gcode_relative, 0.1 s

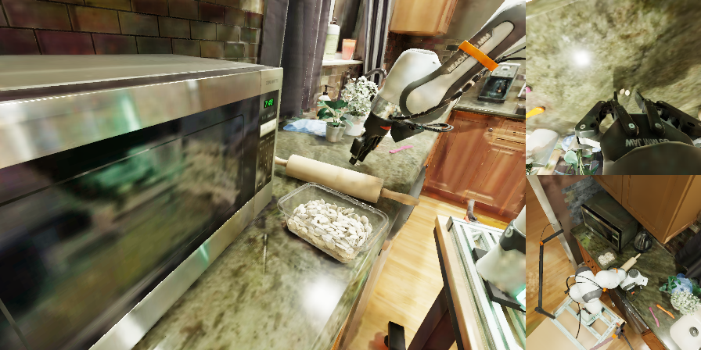R 412 -201 242, 24 -12 -96, 44 90 0, 45. Camera 386 642 567, 35 -81 -46, -90 -43 7

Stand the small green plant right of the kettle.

G91 G1 X0.0 Y-0.2 Z2.6
